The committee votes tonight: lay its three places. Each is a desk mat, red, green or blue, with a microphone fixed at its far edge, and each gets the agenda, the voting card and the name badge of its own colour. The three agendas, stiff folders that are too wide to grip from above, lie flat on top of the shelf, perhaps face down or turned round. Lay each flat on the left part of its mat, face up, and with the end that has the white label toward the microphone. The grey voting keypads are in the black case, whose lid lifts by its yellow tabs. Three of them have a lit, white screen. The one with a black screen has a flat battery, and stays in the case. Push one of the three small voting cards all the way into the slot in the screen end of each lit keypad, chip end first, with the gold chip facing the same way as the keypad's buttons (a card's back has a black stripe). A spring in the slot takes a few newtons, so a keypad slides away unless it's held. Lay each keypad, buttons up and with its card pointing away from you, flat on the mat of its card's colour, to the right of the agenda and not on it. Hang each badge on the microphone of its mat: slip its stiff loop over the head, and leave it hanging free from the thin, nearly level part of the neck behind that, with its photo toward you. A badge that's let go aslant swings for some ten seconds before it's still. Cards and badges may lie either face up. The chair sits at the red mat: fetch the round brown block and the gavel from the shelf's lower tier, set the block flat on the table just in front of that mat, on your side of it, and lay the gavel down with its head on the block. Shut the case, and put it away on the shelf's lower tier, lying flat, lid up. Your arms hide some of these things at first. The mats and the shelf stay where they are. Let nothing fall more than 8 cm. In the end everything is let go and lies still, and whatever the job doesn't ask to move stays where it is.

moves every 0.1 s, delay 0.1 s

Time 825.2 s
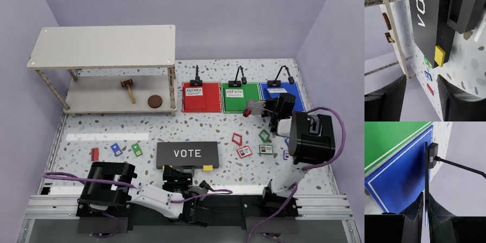C560 R596727407500549587499413549005 L480721324499547588500588453049

R499502499
hold
hold
hold
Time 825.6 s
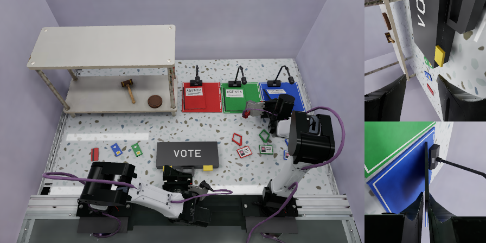C560 R596727407500548588499412548005 L480721324499547588500588453049

hold
R499501501
R498501503
R497501504
R497501506
R498501505
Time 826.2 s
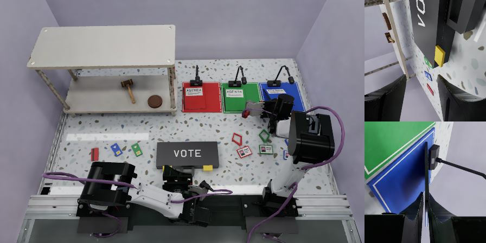C560 R596727407500548588499412548005 L480721324499547588500588453049

R499501505
R500501504
R500501504
R500501504
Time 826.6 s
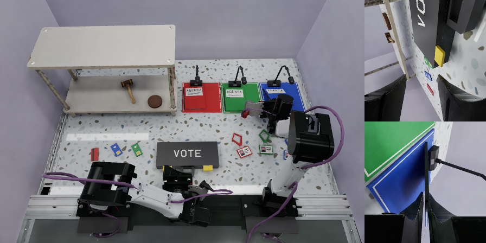C560 R595727407500547588499412547005 L480721324499547588500588453049

R500501504
R500500503
hold
hold
hold
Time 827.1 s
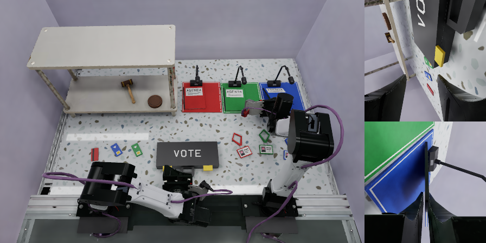C560 R596727408500548588499412548005 L480721324499547588500588453049

hold
hold
hold
R499501499499500501525
R499501499499500501525
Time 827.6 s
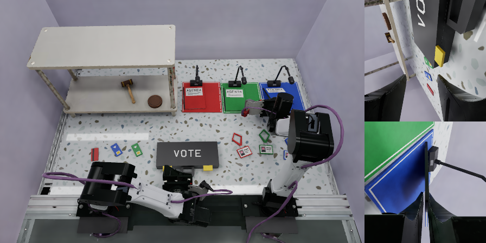C560 R596727408500548588499412548006 L480721324499547588500588453049

R499500499500500501522
R500496502
R500493503503500500500
R500493503503500500500
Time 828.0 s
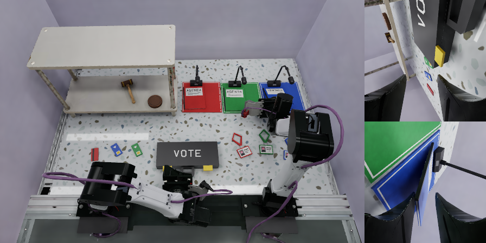C560 R595729407500551586500414551028 L480721324499547588500588453049

R500494503503500500500
R500497501
R500501499
R500508494
R500517489
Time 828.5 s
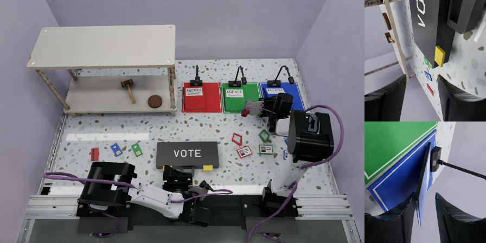C560 R596727408500548588500412548028 L481721324499547588500588453049

R500523483
R500525480
R501518478
R503510477
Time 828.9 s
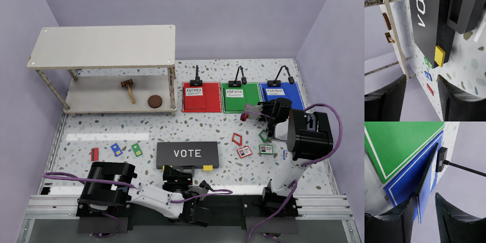C560 R594732404499548588500412548028 L481721324499547588500588453049

R504507475
R504502474
R505489475
R505480475
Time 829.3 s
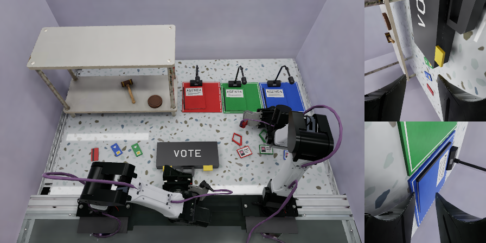C560 R594734397499550587501413550028 L481721324499547588500588453049

R505475475500501500500
R504478473496502502500
R503492473491505509500
R503506473486508515500
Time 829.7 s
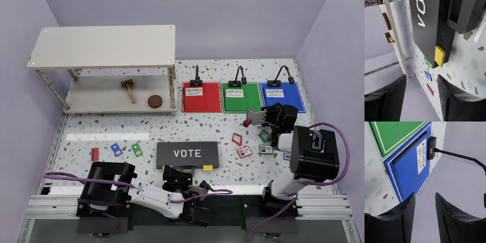C560 R595719394500541591501409541028 L481721324499547588500588453049

R502517474482511521500
R502518476481513524500
R500509477484515525500
R500502476486516526500
